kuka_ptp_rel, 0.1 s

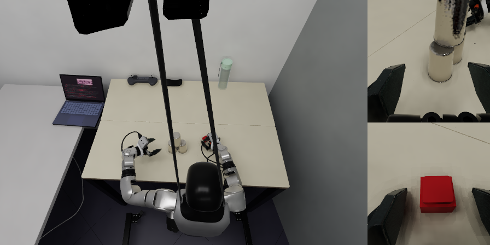R joints -41 -13 13 24 11 31 21, 411 -70 13, 75 46 -48, 53 -85 0, 66. L joints -13 62 7 18 -39 8 -72, 314 213 124, 52 -78 -35, -84 -55 0, 66. Camera -162 42 1031, 56 2 -83, 1 -100 -2

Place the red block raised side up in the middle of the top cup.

R: PTP_REL {A1 0.04, A2 -0.04, A3 -0.04, A4 -0.10, A5 0.02, A6 0.06, A7 0.02}
R: GRIP(65.8)
L: GRIP(66.1)
